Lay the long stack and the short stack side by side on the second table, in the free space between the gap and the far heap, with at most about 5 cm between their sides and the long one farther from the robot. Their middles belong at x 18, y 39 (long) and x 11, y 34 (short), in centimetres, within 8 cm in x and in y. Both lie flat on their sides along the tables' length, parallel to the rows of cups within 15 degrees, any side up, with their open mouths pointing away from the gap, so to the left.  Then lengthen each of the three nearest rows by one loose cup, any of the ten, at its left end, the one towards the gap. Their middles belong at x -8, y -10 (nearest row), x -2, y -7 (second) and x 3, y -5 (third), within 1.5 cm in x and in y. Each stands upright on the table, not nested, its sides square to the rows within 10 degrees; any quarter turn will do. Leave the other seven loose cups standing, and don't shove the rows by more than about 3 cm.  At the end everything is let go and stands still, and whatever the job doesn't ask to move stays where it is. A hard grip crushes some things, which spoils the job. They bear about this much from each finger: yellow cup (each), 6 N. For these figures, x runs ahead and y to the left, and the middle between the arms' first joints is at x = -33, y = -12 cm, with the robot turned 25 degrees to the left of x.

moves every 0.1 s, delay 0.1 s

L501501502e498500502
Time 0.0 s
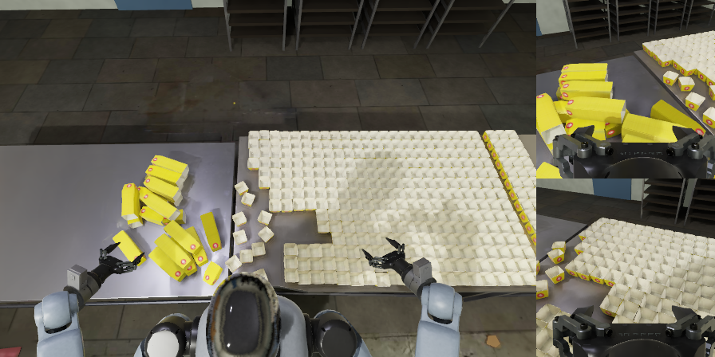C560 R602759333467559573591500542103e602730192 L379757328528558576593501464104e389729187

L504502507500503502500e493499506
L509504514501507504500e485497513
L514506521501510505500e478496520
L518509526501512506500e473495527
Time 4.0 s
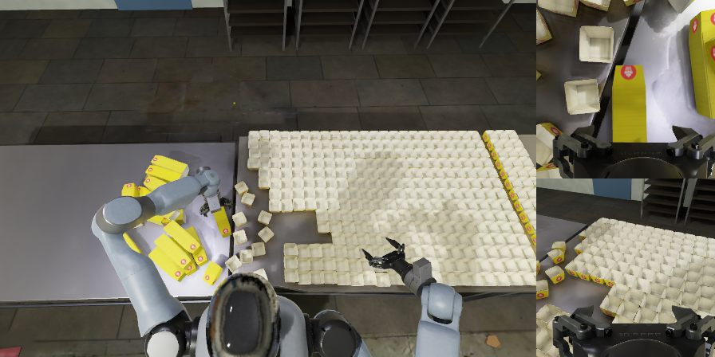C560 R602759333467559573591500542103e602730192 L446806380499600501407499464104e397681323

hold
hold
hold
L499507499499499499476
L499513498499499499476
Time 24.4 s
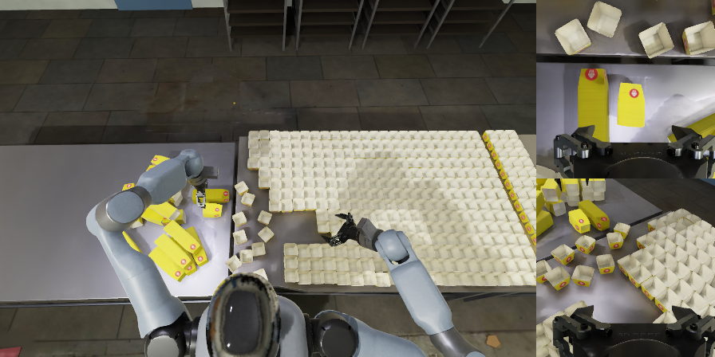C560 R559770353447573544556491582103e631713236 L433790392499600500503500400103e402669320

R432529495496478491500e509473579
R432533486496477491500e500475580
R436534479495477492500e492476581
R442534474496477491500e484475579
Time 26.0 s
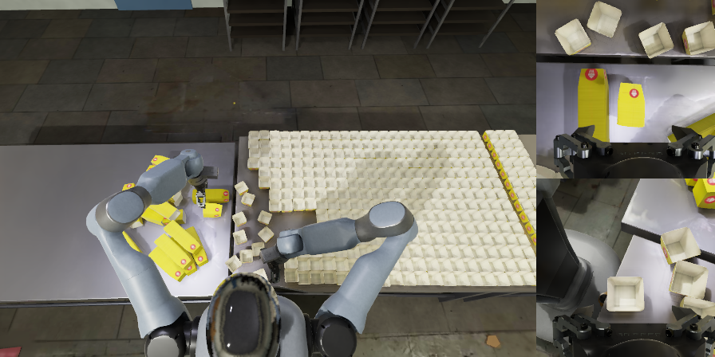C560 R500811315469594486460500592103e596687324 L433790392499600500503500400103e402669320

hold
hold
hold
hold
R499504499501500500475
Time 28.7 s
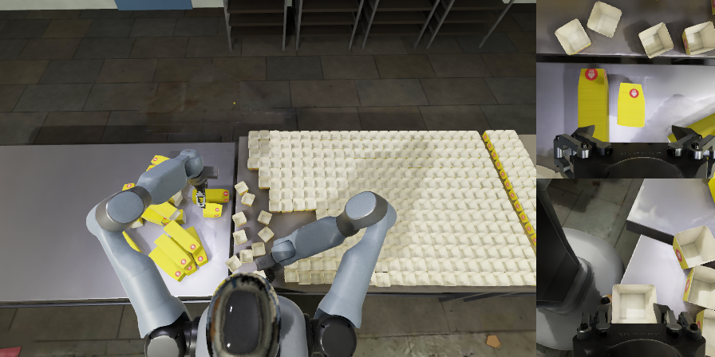C560 R496820311469594487461500592057e582686333 L433790392499600500503500400103e402669320

R499494501e498491499
Re497495500
hold
hold
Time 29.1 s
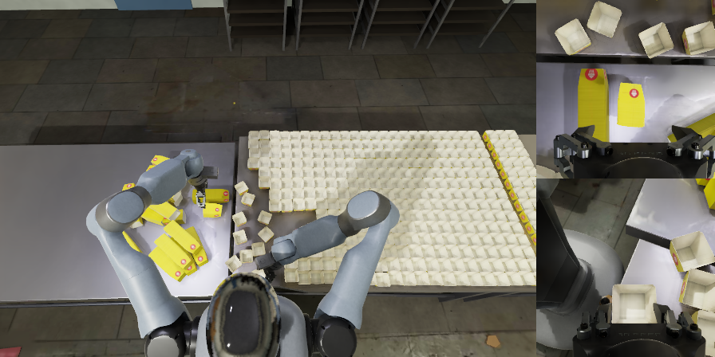C560 R496817311469594487460500592057e583683331 L433790392499600500503500400103e402669320

hold
R506500500500502500500
R512500500500504500500
R514500500500505500500
R514500500500507501500
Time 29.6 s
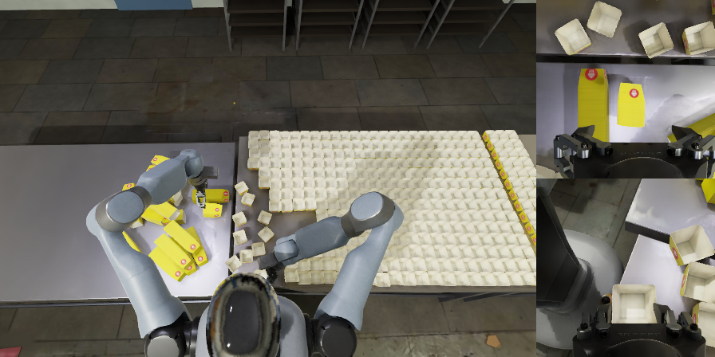C560 R498817311469594488464500593057e585682330 L433790392499600500503500400103e402669320

R514500500500509500500e511494491
R514500499499510500500e509493492
R510499499500507500500
R510500499500507500500
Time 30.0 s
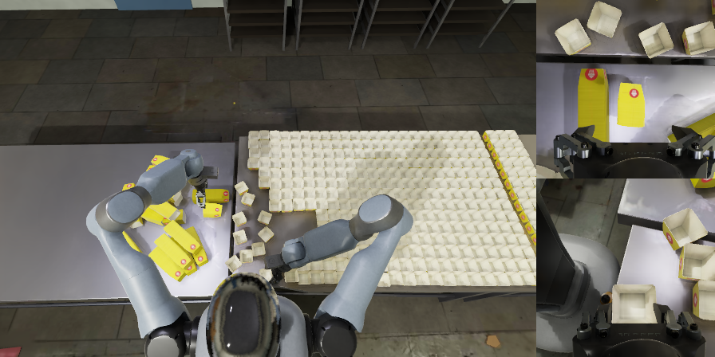C560 R504817311467594492475500597057e590681327 L433790392499600500503500400103e402669320

R510500499500507500500
R511501499500508500500e506496494
R510501499500507500500e503494495
R509500499500505500500
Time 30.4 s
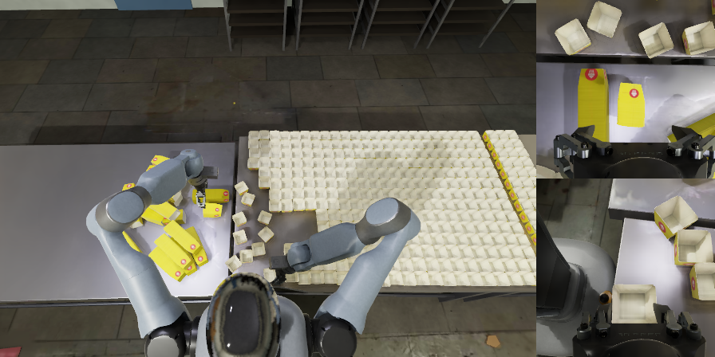C560 R508818311466594496486499599057e594681324 L433790392499600500503500400103e402669320

R508501500500504500500
R506502500499503500500
R505503500499503500500
R505503500
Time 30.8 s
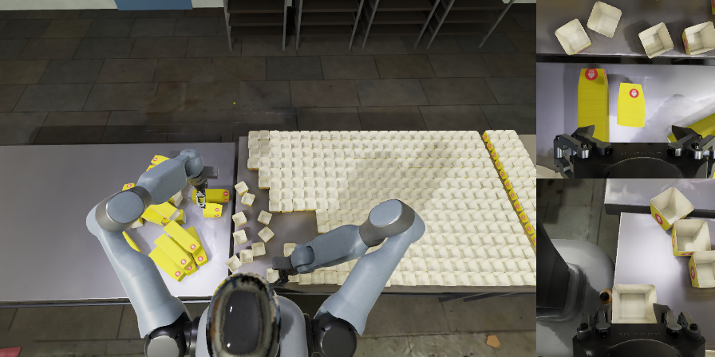C560 R510818311466594497491500600057e596680322 L433790392499600500503500400103e402669320

R505503500500502500500e498497500
R505503500500502500500e498497501
R505502501500502500500
R504502500
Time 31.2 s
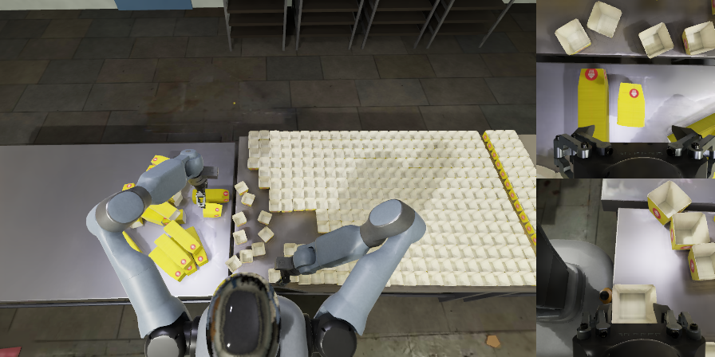C560 R512819311466594498494500600057e596680322 L433790392499600500503500400103e402669320

R503502501
R502503500
R502505501
R503505501
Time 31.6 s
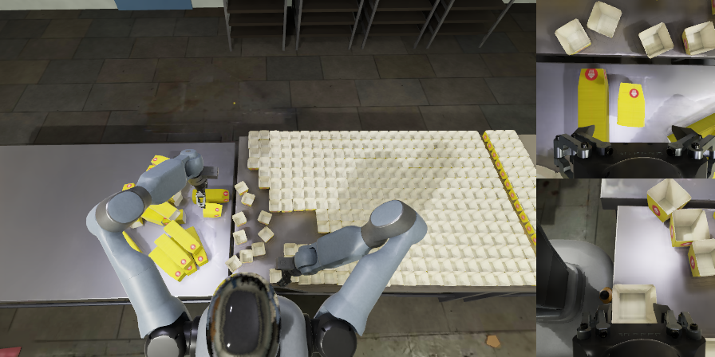C560 R513820311466594498494500600057e597680322 L433790392499600500503500400103e402669320

R503505501
R503505501
R502504501
R502502501
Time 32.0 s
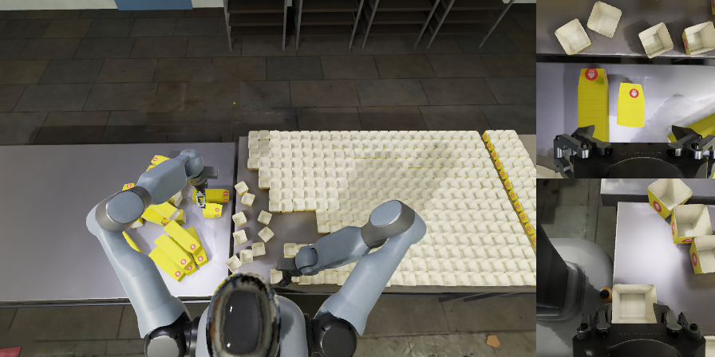C560 R514822311466594498494500600057e597681322 L433790392499600500503500400103e402669320

hold
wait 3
R500500501500501500507
R500500501500501500507
R500500500500500500506
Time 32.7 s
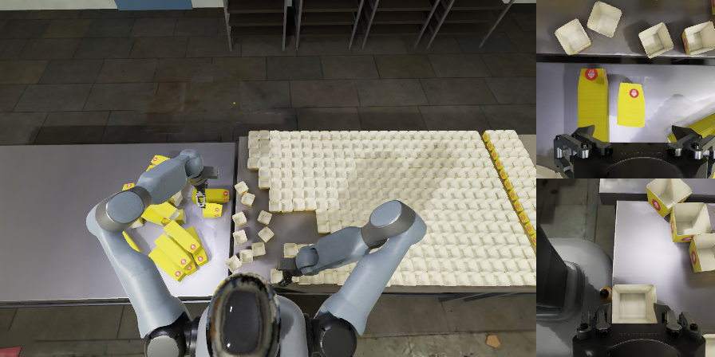C560 R514822311466594498495500600059e597682322 L433790392499600500503500400103e402669320

hold
hold
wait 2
R500491500
R500481500
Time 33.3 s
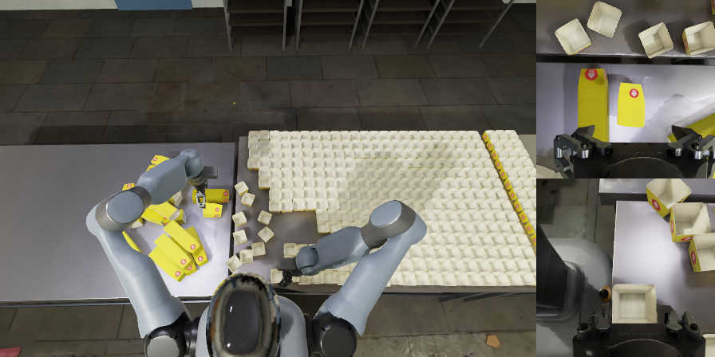C560 R514821311466594498495500600063e597681322 L433790392499600500503500400103e402669320

R492472506501500500516
R485470511501499500516
R483481513501498500511
R486493512
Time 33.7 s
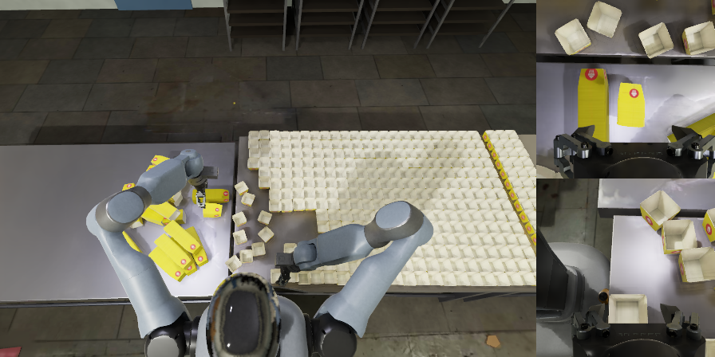C560 R511812314466594498494500600077e597675319 L433790392499600500503500400103e402669320

R489500511
R489501510e483496511
R489501510e482495511
R489500511
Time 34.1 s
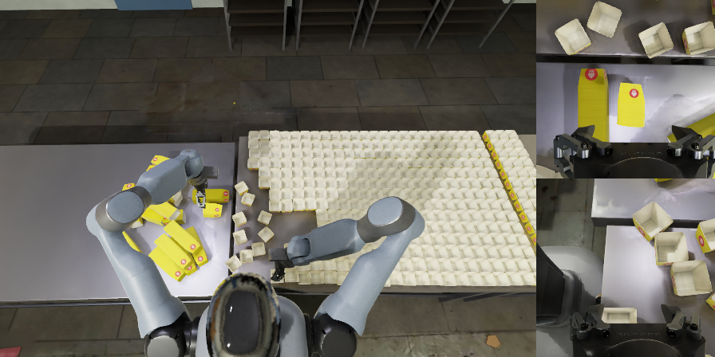C560 R506811318466594498494500600078e592673322 L433790392499600500503500400103e402669320

R488500512501499500500
R488501510
R489501510
R489501510
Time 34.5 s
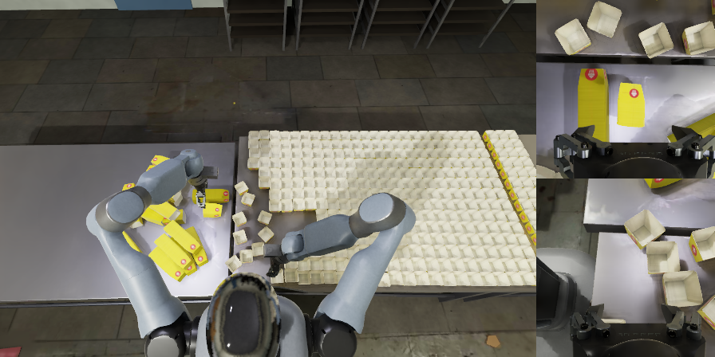C560 R501811322466594498493499600078e587673326 L433790392499600500503500400103e402669320

R489501510e484497508
R488501510500499500500e483496508
R489500511
R489500511
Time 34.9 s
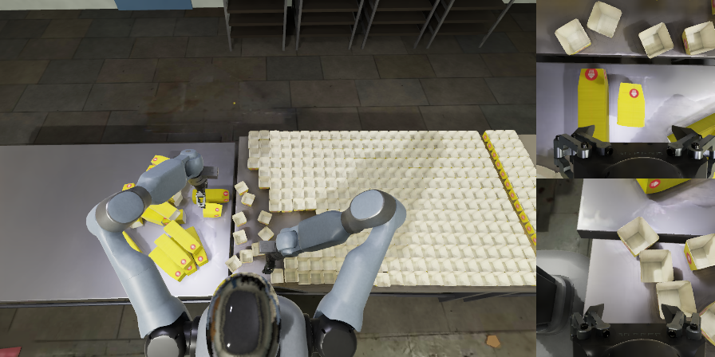C560 R496812325467594498492500600078e581673328 L433790392499600500503500400103e402669320

R493500506
R494501505
R493501506
R492500507
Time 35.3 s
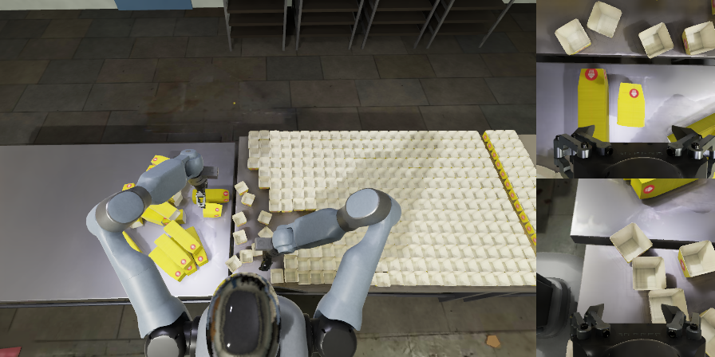C560 R493812328466594498492499600078e578673330 L433790392499600500503500400103e402669320

R493500507e489497503
R494500506500499500500e489497503
R495500506
R495500506
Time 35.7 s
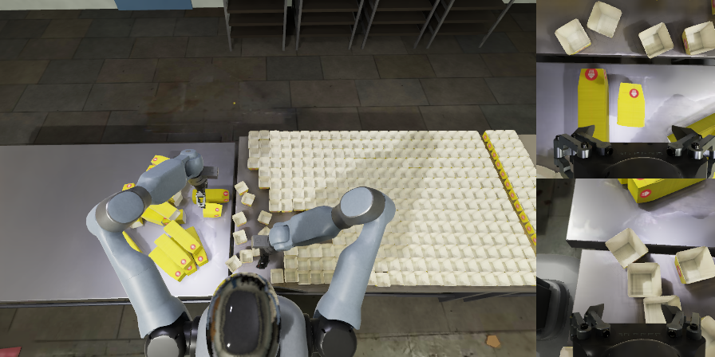C560 R490812330466594497491500600078e575673331 L433790392499600500503500400103e402669320

R495500504
R496501503
R496500503
R497500502
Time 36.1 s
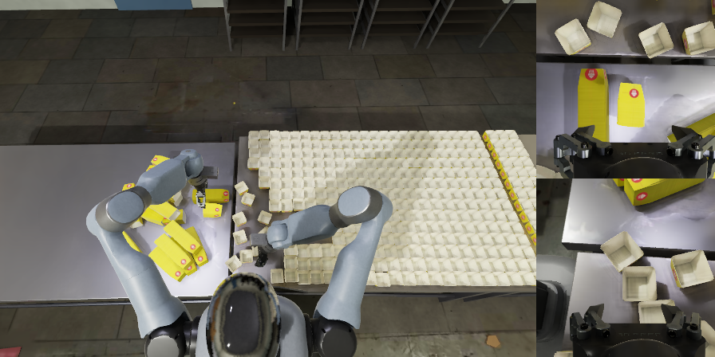C560 R489812331466594498491499600078e573673332 L433790392499600500503500400103e402669320

R497500503
R497501503
R497500503
R497500502
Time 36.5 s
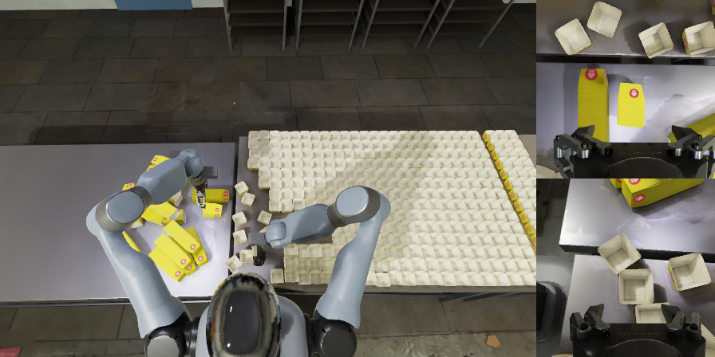C560 R487812332466594498491499600078e572673332 L433790392499600500503500400103e402669320

R496500503
R496501503
R496500503
R497500503
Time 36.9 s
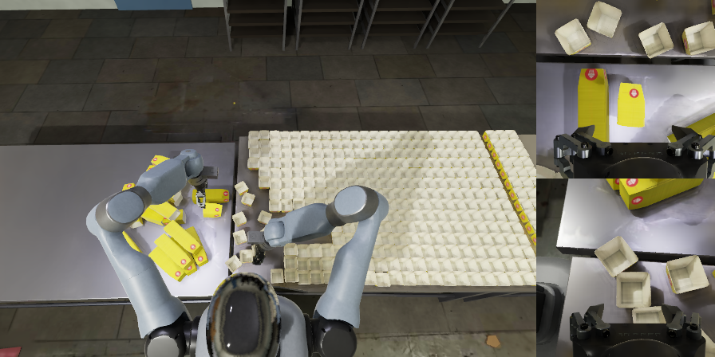C560 R486812334466594498491499600078e571674333 L433790392499600500503500400103e402669320

R497500502
hold
hold
hold
